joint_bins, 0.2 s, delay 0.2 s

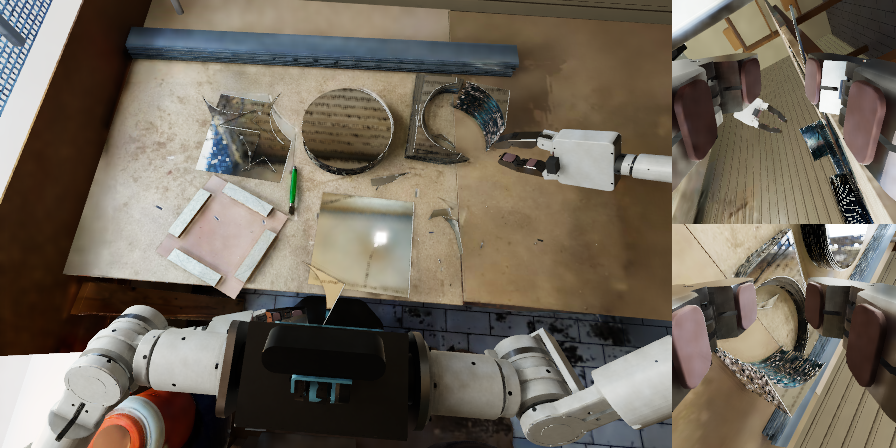R joints 50 53 -76 -63 12 -61 11, 623 -458 198, 44 63 -64, 40 50 77, 51. L joints 139 59 -69 -106 51 -53 78, 116 83 23, 25 -97 -3, 46 14 -88, 51. Camera 68 -9 1088, 31 2 -95, 8 -100 1

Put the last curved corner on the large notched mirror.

128 128 128 128 128 128 128 127 133 155 134 134 133 138 110 127
